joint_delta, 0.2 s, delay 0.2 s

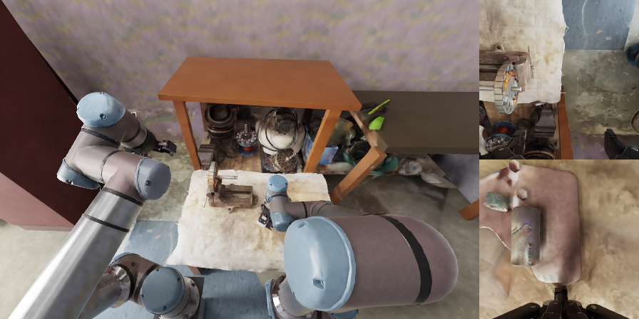R joints 94 -91 143 -141 -89 248, 320 -95 16, -2 3 -100, -89 -46 0, 0. L joints 73 -127 112 -103 -80 -16, 372 330 422, 49 2 -87, -3 100 1, 88. Camera -114 20 895, 70 3 -71, 4 -100 -1

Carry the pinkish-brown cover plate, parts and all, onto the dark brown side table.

R500506501494500499499 L500500500500500500501
